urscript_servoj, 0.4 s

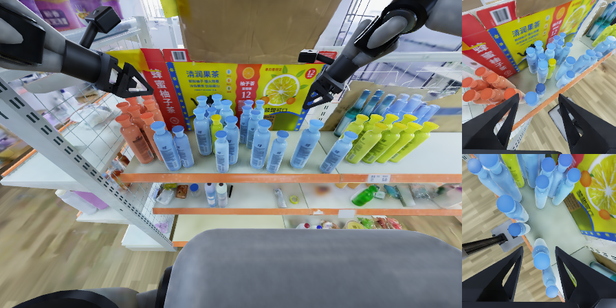R joints -81 63 -56 -107 45 60 -54, 506 -182 274, 21 34 -92, 86 -51 1, 56. L joints -95 98 -74 -116 79 36 -32, 440 288 344, 63 -44 -64, -57 -82 0, 69. Torso joints 704. Base. Camera 66 60 494, 69 0 -72, 1 -100 0
servoj([-1.4205, 1.0986, -0.9740, -1.8741, 0.7797, 1.0487, -0.9430]) # right
rq_move(97) # right
servoj([-1.6668, 1.7080, -1.2908, -2.0237, 1.3820, 0.6249, -0.5573]) # left
rq_move(58) # left
set_torso([0.704])
set_base([0.000, 0.000, 0.0000])

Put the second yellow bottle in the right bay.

servoj([-1.3630, 0.7495, -0.8368, -1.8327, 1.0763, 1.3194, -0.4781]) # right
rq_move(93) # right
rq_move(56) # left
set_base([0.000, 0.000, 0.0001])
